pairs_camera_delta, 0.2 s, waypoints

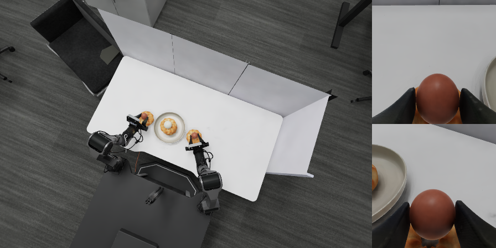R 55 78 1320, -18 -82 54, 98 -21 1, 41. L -269 -44 1345, 42 -64 64, 88 46 -13, 41. Camera 1387, 0 -20 -98

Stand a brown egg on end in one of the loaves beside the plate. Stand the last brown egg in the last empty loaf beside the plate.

R: position x=-1 y=+2 z=+11 rotation rx=-0.1 ry=+0.3 rz=-0.1 grip=-4 | L: position x=+1 y=+2 z=+10 rotation rx=+0.1 ry=+0.0 rz=+0.4 grip=-4
